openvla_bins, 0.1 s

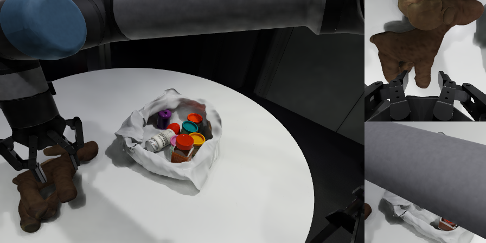R -247 93 420, 11 90 42, 83 -32 46, 50. Camera 438, 13 -81 -58

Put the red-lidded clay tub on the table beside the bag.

143 117 130 131 123 129 149
